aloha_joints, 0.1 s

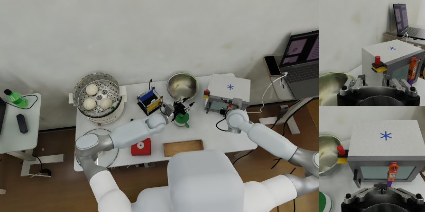R joints 9 13 -50 119 130 -19 66, 497 -360 254, 54 -18 -82, -32 -95 0, 0. L joints -9 -62 67 -91 -76 4 -13, 582 -170 253, 56 -75 -37, -80 -60 0, 41. Camera 14 57 1409, 43 -3 -90, -11 -99 -2
[-0.164, -1.079, 1.174, -1.592, -1.328, 0.076, -0.228, 0.45, 0.149, 0.229, -0.880, 2.068, 2.272, -0.325, 1.148, 0.00]

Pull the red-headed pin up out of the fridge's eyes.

[-0.117, -1.226, 1.124, -1.420, -1.283, 0.076, -0.183, 0.46, 0.152, 0.214, -0.877, 2.070, 2.276, -0.327, 1.145, 0.00]
